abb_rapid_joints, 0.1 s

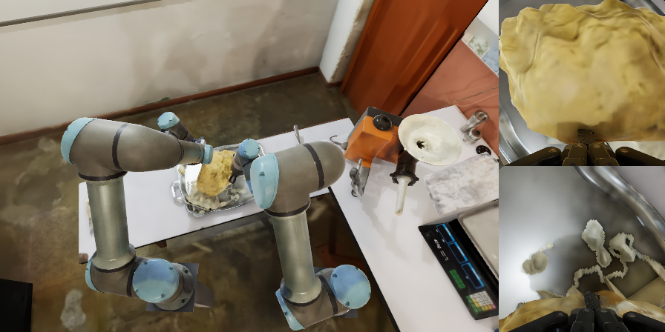R joints 110 -51 114 -164 -79 -47, 486 96 109, 9 25 -97, -93 36 1, 0. L joints 82 -53 112 -149 -108 -85, 555 248 118, -6 -31 -95, -98 22 -1, 0. Camera -87 11 1283, 47 1 -88, 3 -100 0
T_ROB_R: MoveAbsJ [110.2,-51.1,114.4,-164.0,-78.7,-46.7], vmax, fine, tool0;
T_ROB_R: g_MoveTo 0.0;
T_ROB_L: MoveAbsJ [81.6,-52.6,111.9,-149.3,-108.4,-84.9], vmax, fine, tool0;
T_ROB_L: g_MoveTo 0.0;

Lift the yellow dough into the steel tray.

T_ROB_R: MoveAbsJ [108.6,-51.7,114.3,-163.4,-77.5,-50.1], vmax, fine, tool0;
T_ROB_L: MoveAbsJ [80.3,-52.3,112.0,-150.0,-109.0,-88.1], vmax, fine, tool0;
